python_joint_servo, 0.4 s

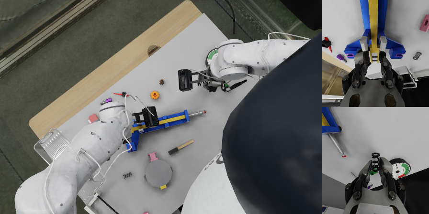R joints -62 -40 29 -99 -50 -7 60, 305 -216 58, 11 13 -99, 82 -58 1, 19. L joints 15 -76 35 -70 51 -31 -32, 352 113 32, 0 -1 -100, -91 43 0, 25. Camera 189 84 1082, 14 -12 -98, -63 -78 0
right.servo_j([-1.079, -0.693, 0.514, -1.725, -0.881, -0.115, 1.053])
right.gripper.move(0.019)
left.servo_j([0.256, -1.327, 0.611, -1.216, 0.891, -0.542, -0.556])
left.gripper.move(0.025)

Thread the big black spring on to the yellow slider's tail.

right.servo_j([-1.161, -0.637, 0.453, -1.858, -0.963, -0.086, 1.021])
right.gripper.move(0.000)
left.gripper.move(0.000)
